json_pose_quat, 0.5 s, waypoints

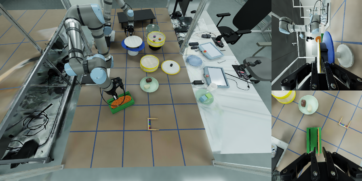R 273 -749 252, 15 9 -98, 44 -90 -1, 30. L 374 126 163, 1 -100 0, 0 0 -100, 19. Camera 424 -1125 998, 0 49 -87, 100 -1 -1
{"right": {"position": [0.273, -0.749, 0.252], "rotation": [0.027, -0.970, -0.226, -0.085], "gripper": 0.030}, "left": {"position": [0.374, 0.126, 0.163], "rotation": [0.002, -0.003, 0.708, -0.707], "gripper": 0.019}}

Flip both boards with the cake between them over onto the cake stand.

{"left": {"position": [0.374, 0.158, 0.166], "rotation": [0.001, -0.003, 0.707, -0.707]}}
